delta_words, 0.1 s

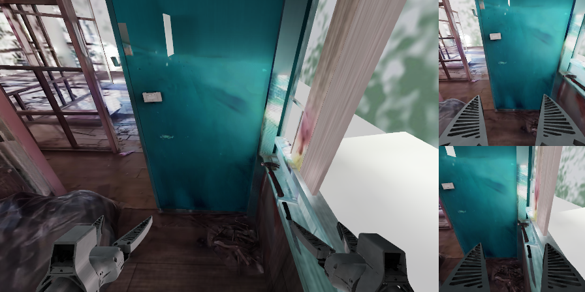R 282 444 296, -1 36 93, 100 3 0, 119. L -246 444 303, -3 36 93, 100 2 3, 119. Base. Camera 1644, 1 54 84, 100 -3 0

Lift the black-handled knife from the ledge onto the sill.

R right 0 L right 0 B510503500
